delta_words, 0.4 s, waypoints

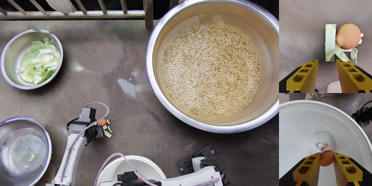R -114 802 -164, -37 93 -7, -13 2 99, 28. L -292 1045 23, -1 100 -7, 95 3 32, 42. Camera 1083, -7 97 22, 100 7 0

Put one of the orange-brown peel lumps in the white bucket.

R right 44 down 120 near 35 cw 11 tipright 14 close 4 L right 2 down 17 away 8 tipaway 4 tipright 1 open 1
